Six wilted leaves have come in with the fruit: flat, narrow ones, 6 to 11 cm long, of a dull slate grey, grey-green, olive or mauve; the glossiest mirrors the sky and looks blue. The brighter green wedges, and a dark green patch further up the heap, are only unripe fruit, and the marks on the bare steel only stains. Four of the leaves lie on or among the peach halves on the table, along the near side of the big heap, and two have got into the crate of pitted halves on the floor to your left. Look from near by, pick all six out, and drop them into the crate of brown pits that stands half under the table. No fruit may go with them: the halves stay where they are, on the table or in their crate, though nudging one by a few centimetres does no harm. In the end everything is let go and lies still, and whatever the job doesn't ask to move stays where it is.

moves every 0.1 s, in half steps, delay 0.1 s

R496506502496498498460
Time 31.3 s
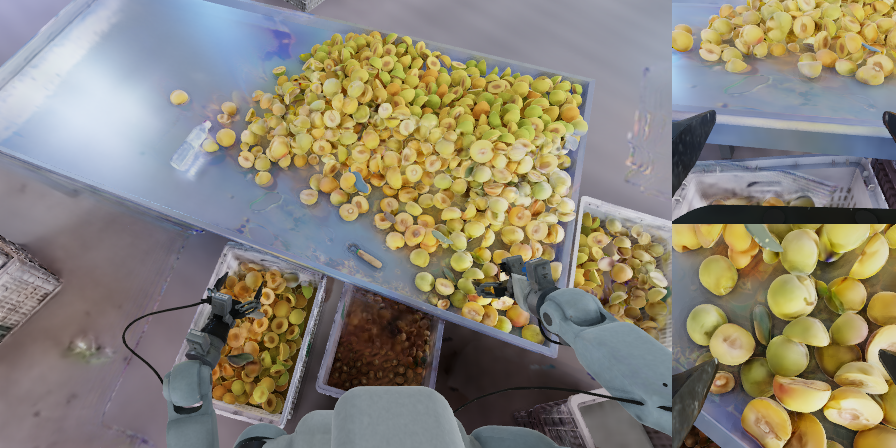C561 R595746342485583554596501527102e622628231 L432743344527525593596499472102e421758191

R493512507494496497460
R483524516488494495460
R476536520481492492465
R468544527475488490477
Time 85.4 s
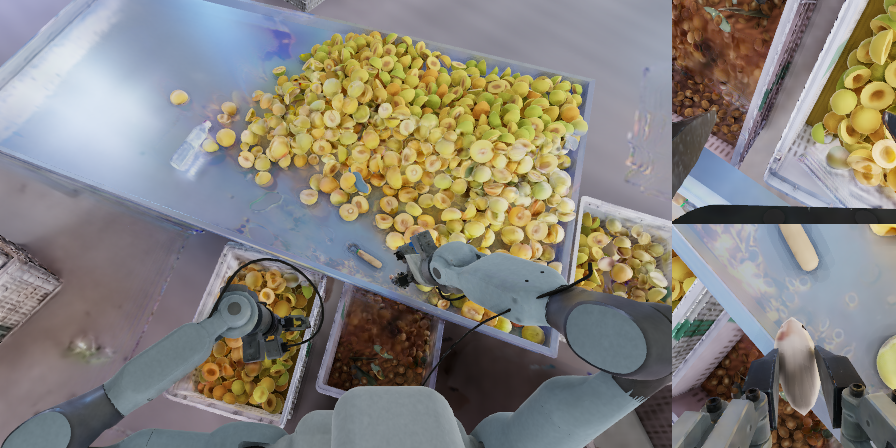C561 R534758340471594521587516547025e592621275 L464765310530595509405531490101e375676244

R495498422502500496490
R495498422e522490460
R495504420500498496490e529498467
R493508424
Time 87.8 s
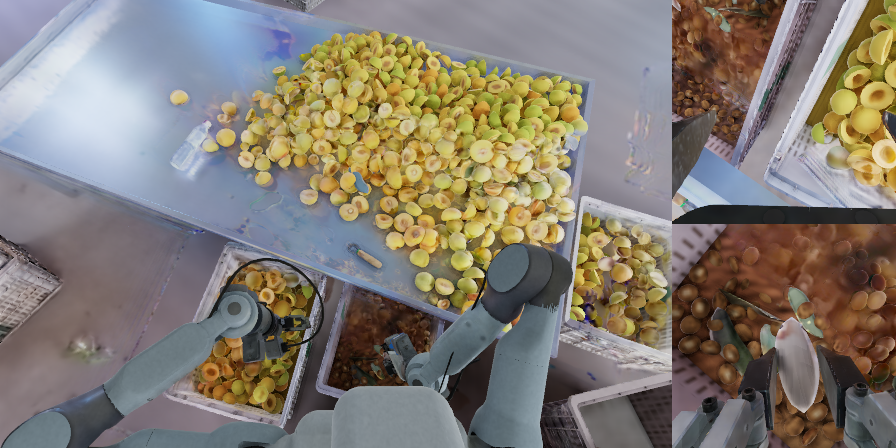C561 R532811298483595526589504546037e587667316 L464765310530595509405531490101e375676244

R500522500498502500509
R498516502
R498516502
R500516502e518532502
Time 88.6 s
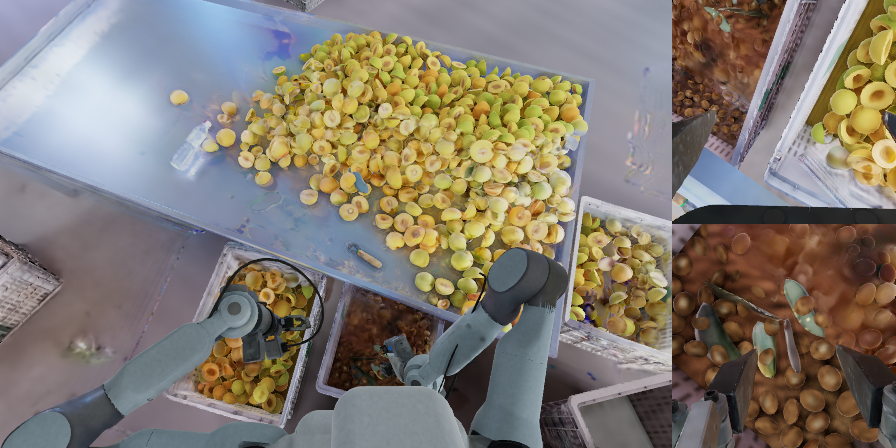C561 R532818298483595525589504546054e591679318 L464765310530595509405531490101e375676244

R500510502e514522499
R500506502e518520496
hold
hold
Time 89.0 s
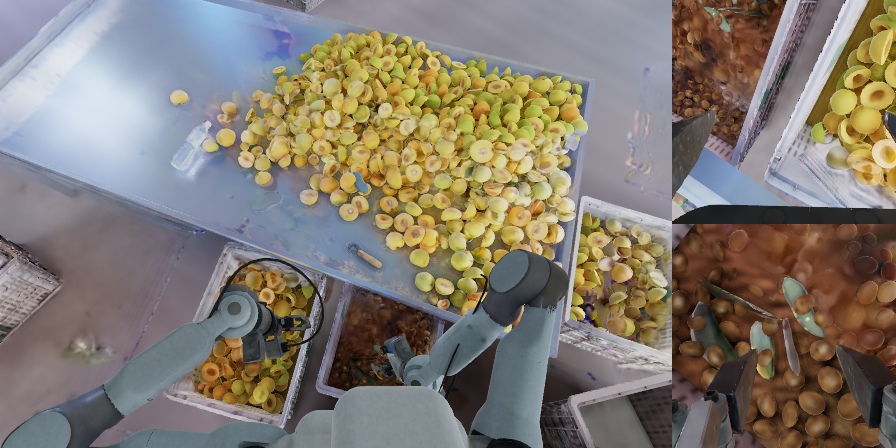C561 R532820298483595525589504546054e593682317 L464765310530595509405531490101e375676244

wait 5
R496488502
R494476505
R487446513
R482424518
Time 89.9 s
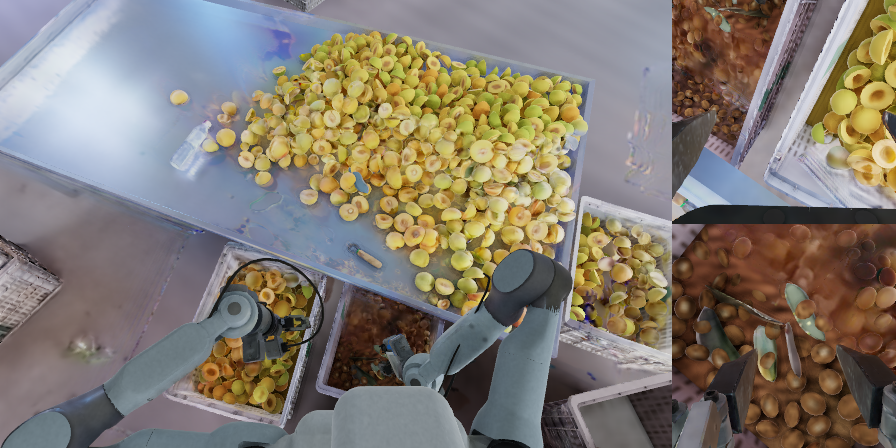C561 R531817299484595525589503545054e595678316 L464765310530595509405531490101e375676244

R472400527
R470388527
R471386539
R476390546504498502500
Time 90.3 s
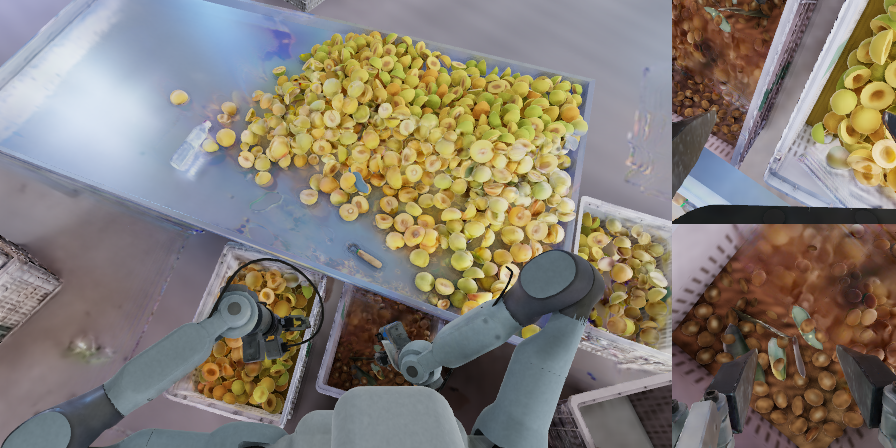C561 R527797303484596524589503545054e600662309 L464765310530595509405531490101e375676244

R481394558506498503500
R484396566506498503500e552452435
R488398571506500503500e551464439
R489400573506500503500
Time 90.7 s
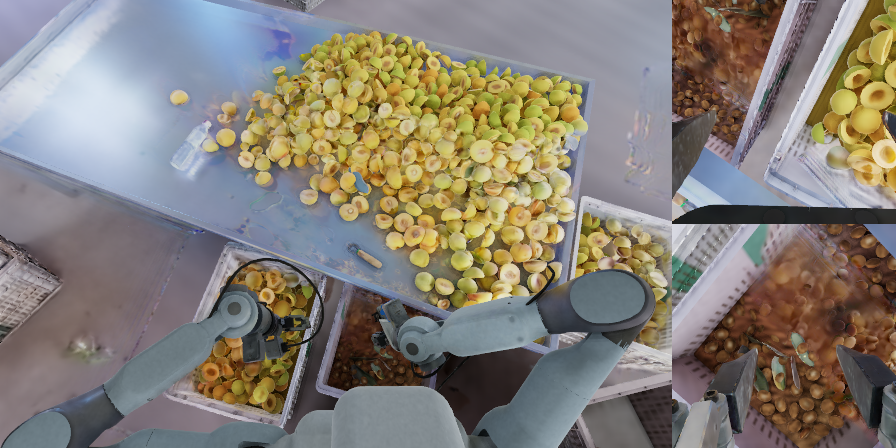C561 R524777314483595525588503546054e609649297 L464765310530595509405531490101e375676244

R491416577506500503500
R491432579507500505500
R495460577507500505500
R495478577507500505500
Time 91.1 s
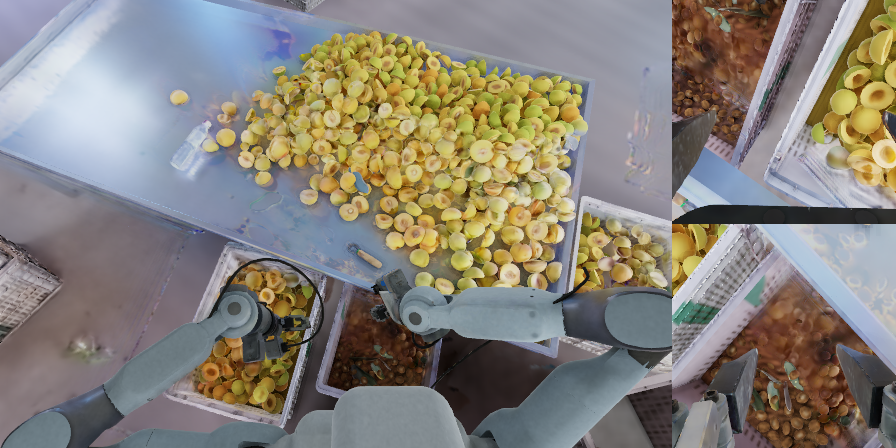C561 R523762328480594529588504548054e614645289 L464765310530595509405531490101e375676244

R497492573505500506500
R499496574505502506500
R501498574505502506500
R499498574507500505500
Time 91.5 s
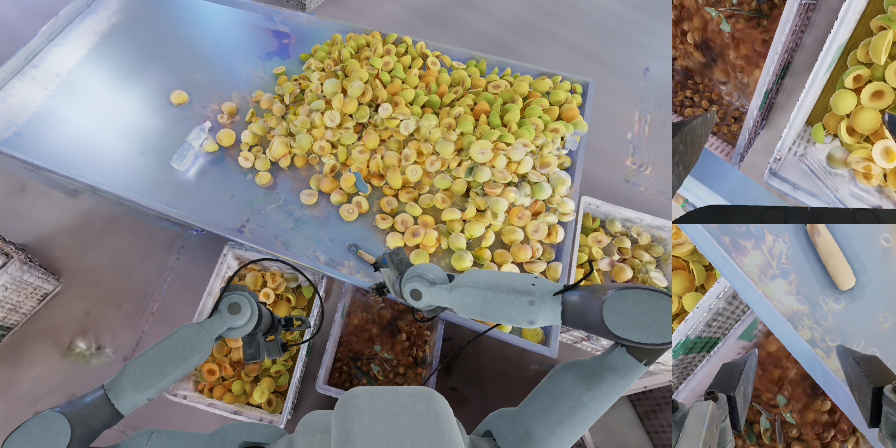C561 R521759345476591533587505549054e615648291 L464765310530595509405531490101e375676244

R499500574507500505500
R501500572504500504500
R501500572504500504500e477496516
R497498575505500506500e473492514
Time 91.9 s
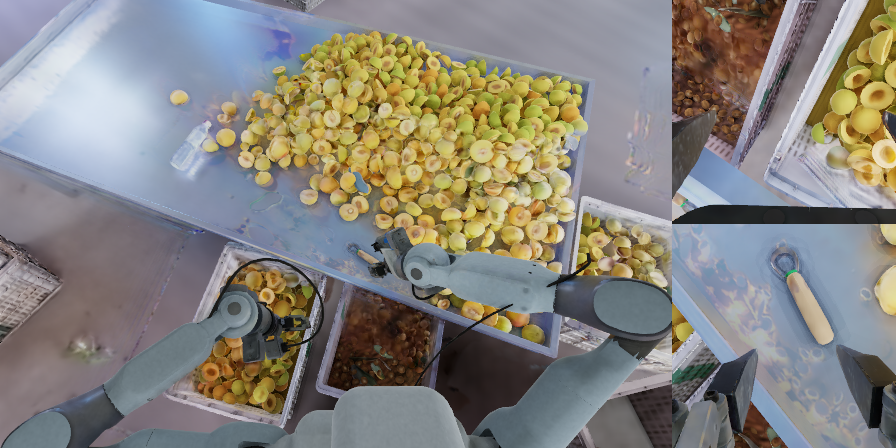C561 R521759360472589536586507550054e613651294 L464765310530595509405531490101e375676244

R501498576506500503500
R501498578506500503500
R501502574504500504500
R499498574505500506500e468494519
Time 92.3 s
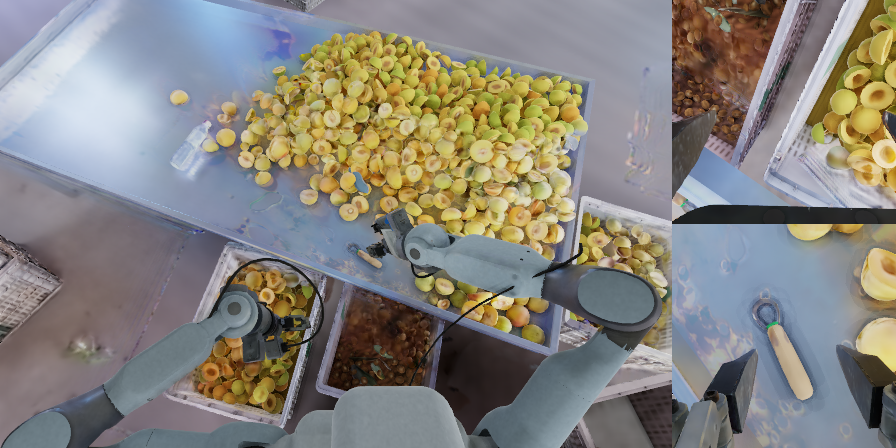C561 R520758373469587539586507551054e610651297 L464765310530595509405531490101e375676244

R497496575507500505500e463490517
R503496578508500503500
R503498576506500503500
R501500574504500504500
